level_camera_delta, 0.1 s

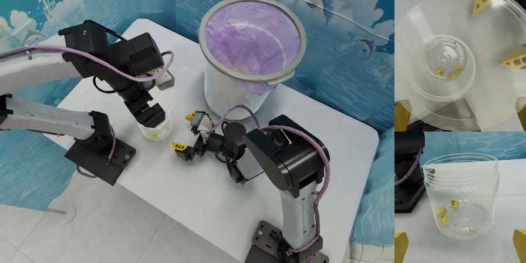R -38 694 300, -90 14 40, 41 5 91, 94. L -125 578 320, 23 97 4, 58 -10 -81, 93. Camera 758, 1 92 40, 100 -1 0

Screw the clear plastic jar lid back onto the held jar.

R500487503506501504501 L479513503499492515495
